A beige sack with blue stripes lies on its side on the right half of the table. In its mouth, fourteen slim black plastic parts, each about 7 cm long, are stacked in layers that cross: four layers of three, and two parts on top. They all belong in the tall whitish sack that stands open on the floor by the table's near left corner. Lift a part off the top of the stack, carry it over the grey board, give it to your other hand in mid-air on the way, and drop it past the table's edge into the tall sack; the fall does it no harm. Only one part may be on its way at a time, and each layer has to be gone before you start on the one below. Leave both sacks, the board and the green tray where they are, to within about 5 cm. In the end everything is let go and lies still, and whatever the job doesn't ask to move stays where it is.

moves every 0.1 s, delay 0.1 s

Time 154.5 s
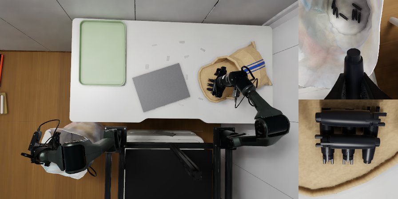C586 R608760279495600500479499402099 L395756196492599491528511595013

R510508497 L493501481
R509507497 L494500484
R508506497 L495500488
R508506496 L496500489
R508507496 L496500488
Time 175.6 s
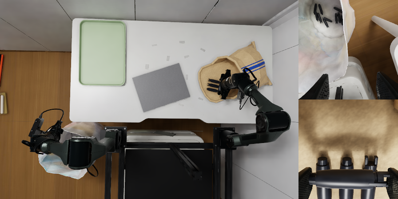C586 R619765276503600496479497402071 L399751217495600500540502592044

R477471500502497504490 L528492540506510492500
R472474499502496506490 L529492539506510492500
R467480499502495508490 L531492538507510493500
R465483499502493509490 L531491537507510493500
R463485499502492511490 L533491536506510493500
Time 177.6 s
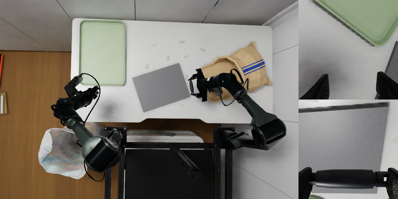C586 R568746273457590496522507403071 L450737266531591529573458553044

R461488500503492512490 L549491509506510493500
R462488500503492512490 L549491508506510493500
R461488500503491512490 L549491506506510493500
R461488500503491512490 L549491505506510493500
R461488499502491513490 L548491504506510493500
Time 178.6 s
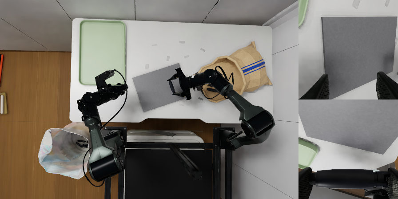C586 R541741273436576489540521411071 L484730272552579532576440525044

R462486496501491511490 L546493497503505496500
R462486496501492510490 L545493496502504497500
R463486495501494508490 L544496497501502497500
R465486495500496507490 L541499497
R474488496500498505490 L529501497
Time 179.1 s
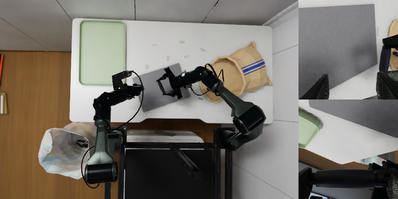C586 R526738273429569484547528416071 L505727272558575531575436516044

R478490497499499503490 L522506499
R480491497 L519511500
R481491498 L518513501
R484492498 L515513501
R487493497 L511511499
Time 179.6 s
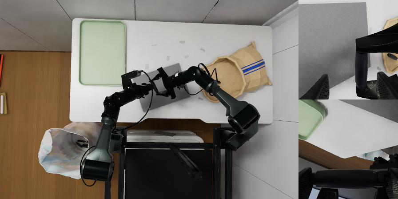C586 R519736272428567483546528416071 L512729273558575532575435516044

R490494498 L508510498
R492495499 L507510498
R492495499 L507511498
R492495499 L507511498
R491494498 L507511498
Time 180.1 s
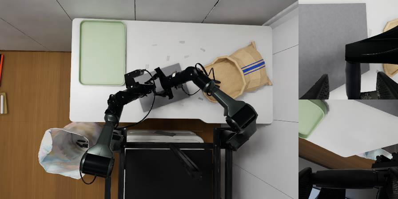C586 R516735272428567483546528416071 L515731275558575533574435517044

R493494498 L505509497
R495495499 L503507496
R496496499 L502505495
R496496499 L501505494
R496496500 L501504494
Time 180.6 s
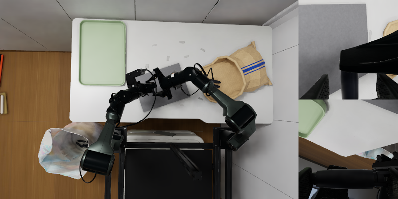C586 R515735272428567482547528416071 L516733275558575533574435517044

R497495500 L501504494
R497496500 L501503496
R498497499 L501502497
R499498499 L501501498
hold
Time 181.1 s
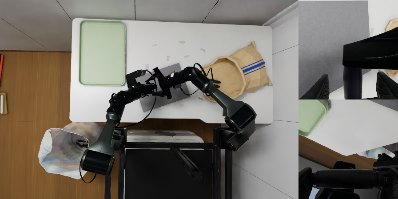C586 R514734272428567483547529416071 L516734274558575531575436517044

hold
hold
hold
L500500500500500500460
L500500500500500500460
L500500500500500500472
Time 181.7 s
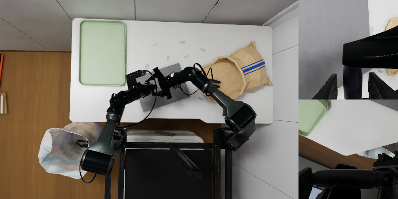C586 R514734272428567483547529416071 L516734274558575531575436517021

L500500500501500500489
L500500500501500500489
L500500500500500500489
hold
hold
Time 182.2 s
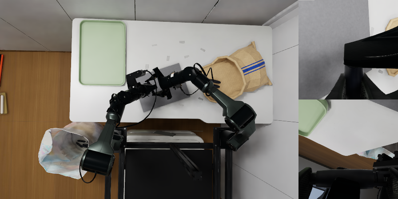C586 R515734272428567483547529416071 L516734274558575532574436517013

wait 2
R502500501500500501530 L495499498
R504500502500500501530 L489499496
R509501502500500500524 L477500494
R515503504 L468499493
R522504505 L462501494
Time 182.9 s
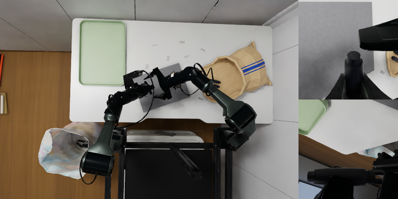C586 R515734272427566482547528416099 L512734274557575532574436519013

R526504506 L460502495500501501490
R528505504 L459503496499500502490
R528506503501499499500 L459503496498499502490
R529507501502498498500 L458504495497497503490
R529507500503497497500 L458505496496496503490
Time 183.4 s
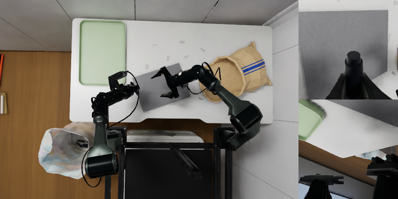C586 R526736273428567482547528416099 L493736273555577533575437523013

R530508500505496495500 L458505496495494504490
R530510499506495493500 L457504496495494505490
R531511499507494492500 L457504495494493505490
R532511499507493491500 L457504494493492505490
R533511499508493490500 L457504492493492504490
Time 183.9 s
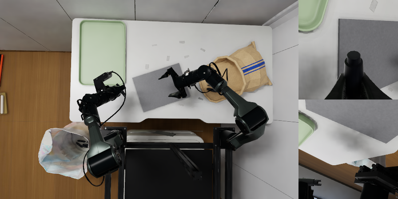C586 R535739273433572482553529420099 L477738271547582532576444533013

R533511499508493490500 L457505491493492504490
R533512499508493490500 L457505490493492505490
R533512500508493490500 L457505488493492505490
R533511500507493490500 L457505487493491505490
R533511500507493490500 L458505485493491504490
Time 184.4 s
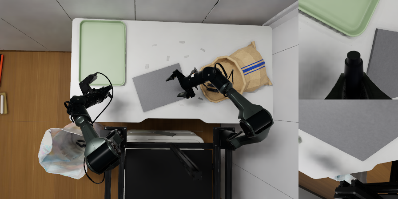C586 R546742272443581484563530428099 L460741268537588530575453547013

R533511500507493490500 L459505483493491504490
R533511500508493490500 L459505482493491505490
R533511500508493490500 L460505480493491505490
R533512500508494490500 L460506479493491505490
R532512502509494491500 L461506477493491505490
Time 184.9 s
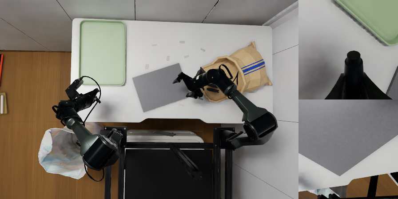C586 R558745271456589486574526438099 L442744260526593525570464561013

R532511503509494491500 L461506476493491505490
R532511504509493491500 L461505475494490506490
R533510504509493490500 L460505474494490506490
R533511504509493490500 L461506472494490506490
R533510504510494490500 L462506470493490506490
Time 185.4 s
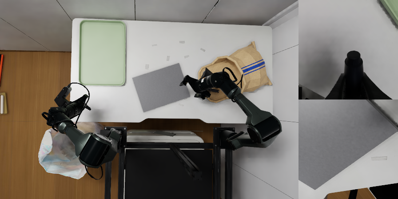C586 R568748270466594489581523446099 L430746251520596520565472571013

R532510504510494490500 L463506469493490507490
R532510504509493491500 L464505468493490507490
R532510504509493491500 L466505466493490507490
R532510504509493491500 L467505465493491507490
R532510504509493490500 L468505464493491507490
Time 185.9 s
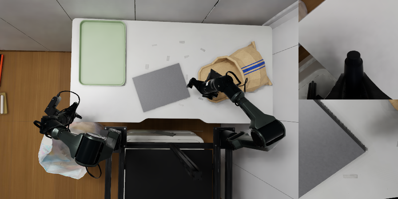C586 R579752270478597496587518455099 L418749239511599512556484581013

R532510505509493490500 L469505463493490507490
R532510504510493490500 L470505462493490506490
R531510504510493491500 L471505460493490506490
R531510504509493491500 L473505459493490507490
R530510505509493491500 L474504459493490507490
